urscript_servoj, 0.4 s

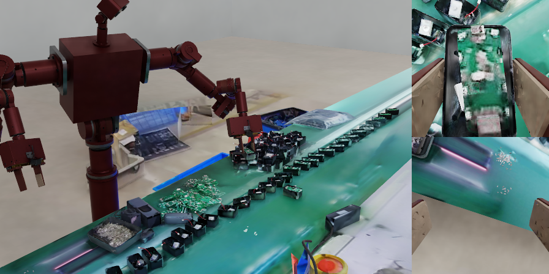R joints 152 -59 -87 -115 41 130 -23, 488 -413 228, 46 3 -89, 57 -78 27, 74. L joints 47 47 -62 -117 -43 89 -23, 476 465 142, 41 -12 -90, -29 -96 0, 42. Base. Head 44 51. Camera 1854 -699 854, -77 53 -34, 57 82 0
servoj([2.6586, -1.0240, -1.5206, -2.0143, 0.7205, 2.2629, -0.4056]) # right
rq_move(0) # right
servoj([0.8182, 0.8281, -1.0756, -2.0417, -0.7484, 1.5605, -0.4048]) # left
rq_move(109) # left
set_base([0.000, 0.000, 0.0000])
set_head([0.7731, 0.8975])

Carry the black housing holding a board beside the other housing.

servoj([0.7381, 0.9277, -1.0590, -1.8527, -0.6751, 1.5277, -0.4500]) # left
rq_move(152) # left
set_base([0.000, 0.000, 0.0019])
set_head([0.7716, 0.8979])
